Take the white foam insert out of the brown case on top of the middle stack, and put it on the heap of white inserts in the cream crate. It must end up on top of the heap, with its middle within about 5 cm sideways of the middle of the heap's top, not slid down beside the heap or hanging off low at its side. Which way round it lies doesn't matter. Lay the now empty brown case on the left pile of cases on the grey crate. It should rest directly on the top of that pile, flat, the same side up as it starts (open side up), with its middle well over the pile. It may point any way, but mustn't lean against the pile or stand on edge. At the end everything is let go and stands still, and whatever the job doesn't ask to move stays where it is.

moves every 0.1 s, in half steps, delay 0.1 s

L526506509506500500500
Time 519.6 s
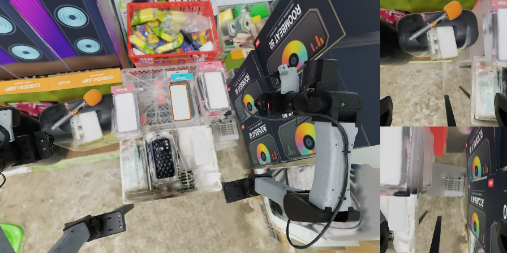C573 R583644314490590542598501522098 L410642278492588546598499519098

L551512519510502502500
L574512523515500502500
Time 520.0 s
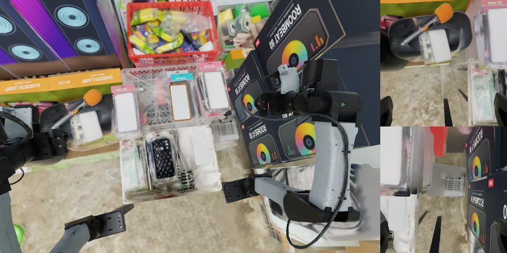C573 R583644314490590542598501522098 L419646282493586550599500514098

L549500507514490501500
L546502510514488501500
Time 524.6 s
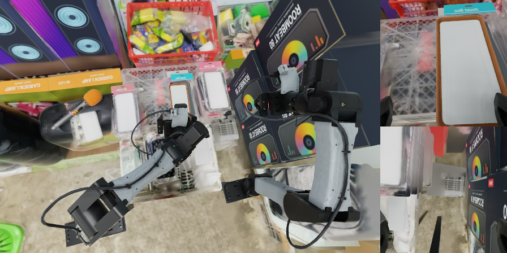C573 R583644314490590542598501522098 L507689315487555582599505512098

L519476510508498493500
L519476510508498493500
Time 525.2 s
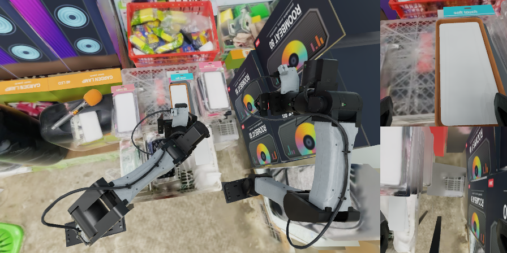C573 R583644314490590542598501522098 L507688315488555583599504512098

L518480508507500496500
L517480507507500496500
L517482507507500496500
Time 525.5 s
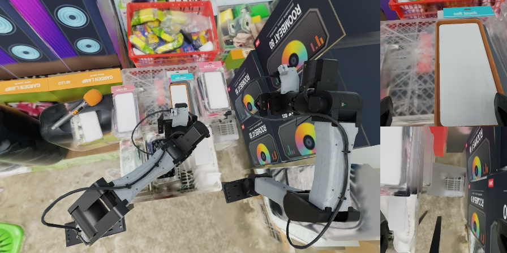C573 R583644314490590542598501522098 L507688315488555583599504512098

L517482507507500496500
L515482505506500498500
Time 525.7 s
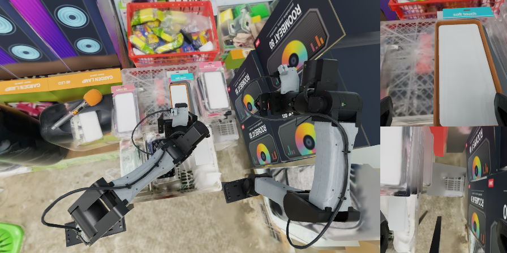C573 R583644314490590542598501522098 L508688316488554583599503512098

L515484505506498498500
L515484505506498498500
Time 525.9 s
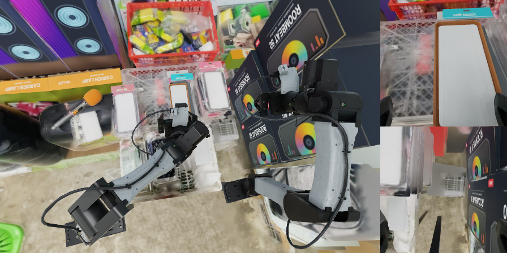C573 R583644314490590542598501522098 L508688316488554583599503512098

L515484505506500498500
L515484505
L515484505
L515484505
L515482505506500498500
L515484505506500498500
L511486504
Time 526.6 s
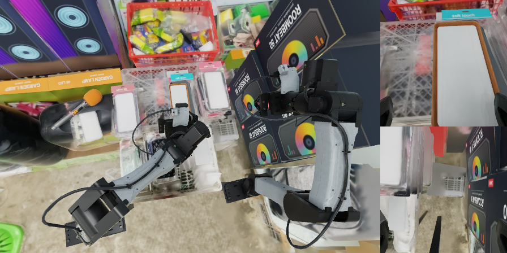C573 R583644314490590542598501522098 L508687316488554584599503512098

L508488503
L508488503
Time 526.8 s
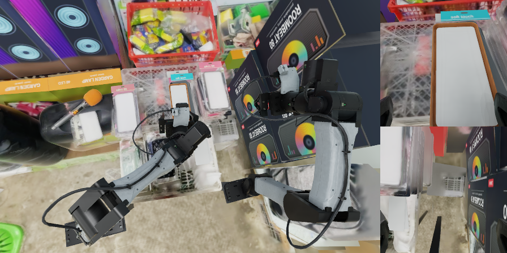C573 R583644314490590542598501522098 L509687316488553584599503512098

L508490503
L508490503
L508490503
L507490505
L507490505
L507490505
L505492503
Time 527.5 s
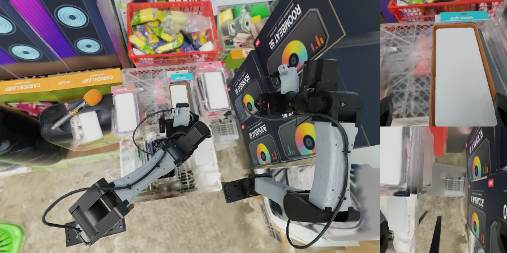C573 R583644314490590542598501522098 L509686316488553584599502512098

L505492503
L505494503
L505494503
L505494503
L505494503
L505492503
L504494502
L503496500
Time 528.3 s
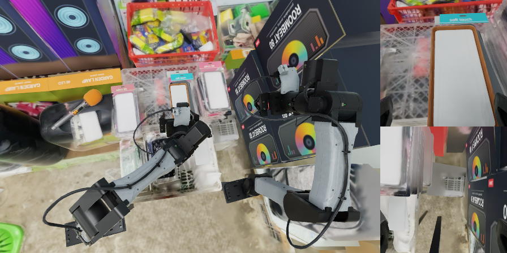C573 R583644314490590542598501522098 L509686316488553584599502513098

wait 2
L510506502
L518516505
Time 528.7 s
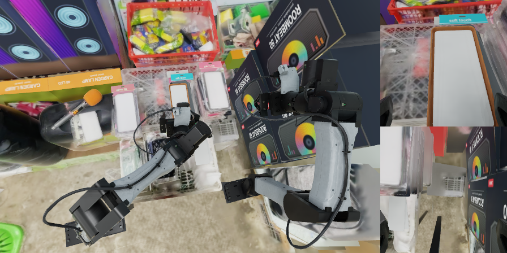C573 R583644314490590542598501522098 L509686316488552584599502512098

L519524507
L515526508
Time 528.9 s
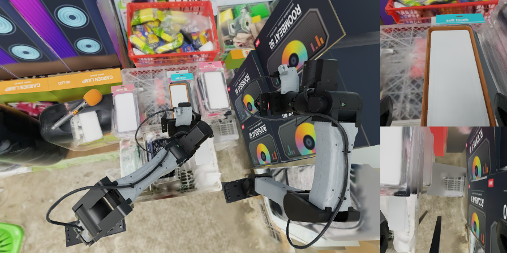C573 R583644314490590542598501522098 L511687317489552585599502512098

L511520506
L508514506
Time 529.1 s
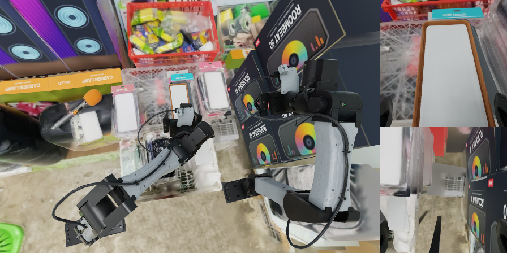C573 R583644314490590542598501522098 L512690317489552584599503512098

L507510505
L507510505
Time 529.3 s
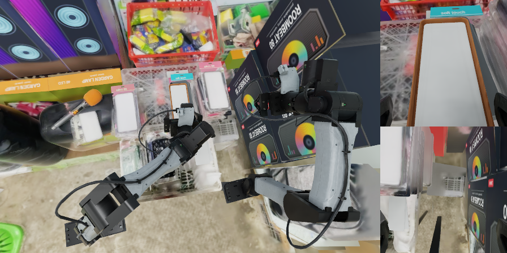C573 R583644314490590542598501522098 L513691318489552584599503512098

L507512505
L505514506
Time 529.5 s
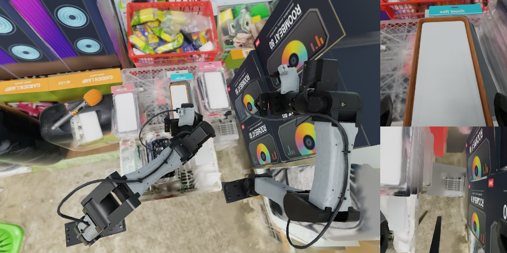C573 R583644314490590542598501522098 L513692318489552585599503512098

L504510505
L501506502
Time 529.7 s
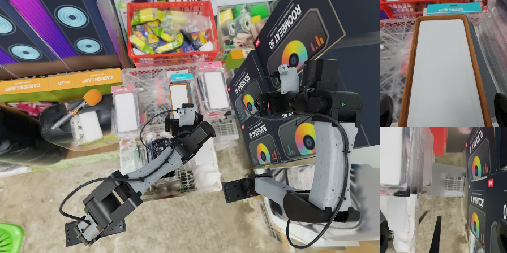C573 R583644314490590542598501522098 L514693318489552585599502512098

hold
hold
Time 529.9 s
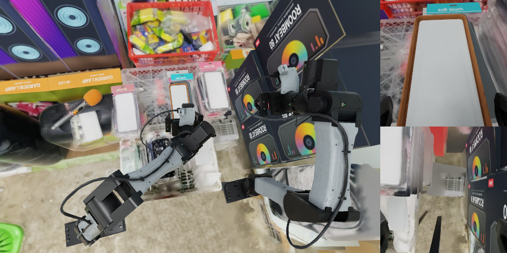C573 R583644314490590542598501522098 L514693319489552585599502512098

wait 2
L500504500499498498492
L500504500499498498492
L498504501499498498484
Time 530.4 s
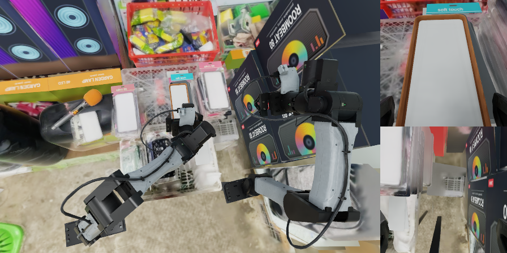C573 R583644314490590542598501522098 L514693319489552585599502512093

L497504500498500501484
L497504500498500501484
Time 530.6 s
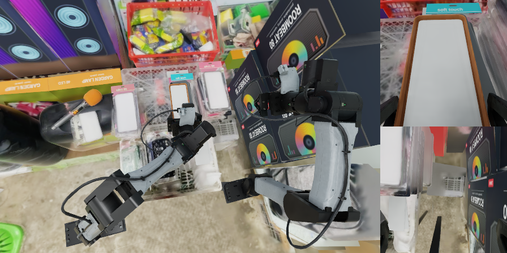C573 R583644314490590542598501522098 L514693319489552585599501513081

L496504498498500501484
R489498496498502510500 L492486497500500500484
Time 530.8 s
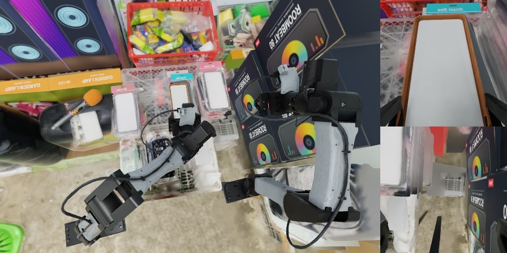C573 R583644314490590542598501522098 L514693319489552585599501513077

R478496496497504518500 L489468494502500499492
R461494492495506531495 L478442490502504499492
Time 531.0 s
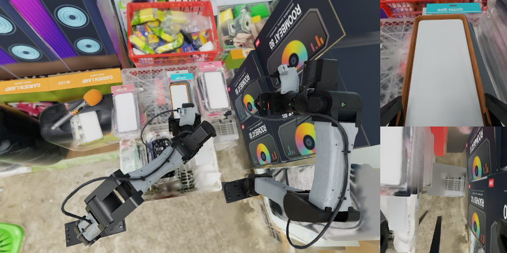C573 R583644314490590542598501522098 L514693319489552585599501513076

R451492490495508539495 L466416485503508500492
R454492490495508537500 L464408483504510499490
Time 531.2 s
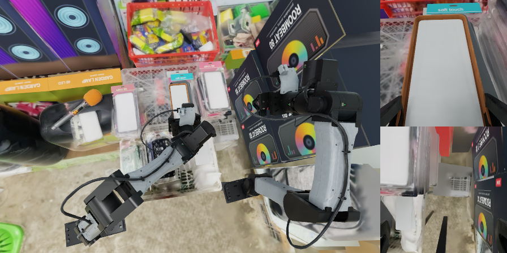C573 R580644314484590541598508520095 L514692318489552585599501512076

R447490488493510543500 L450406480502518509490
R441488485491510548500 L439420473497526518490
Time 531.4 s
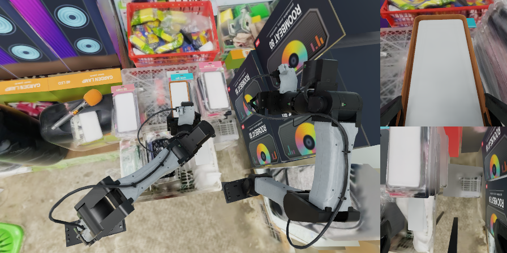C573 R577644313477589540597516518094 L513684317492550586600499510076

R453490486493508538500 L446450481495522518490
R450486485494508542493 L443452481496528522490
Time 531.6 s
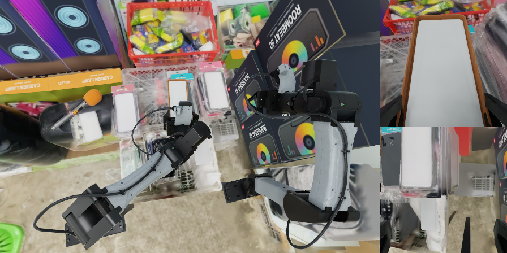C573 R574644313470587539595526515094 L510678316495549587600502505076

R444484485496510546493 L437456473492534528490
R433482484494510553493 L427448468492542533490
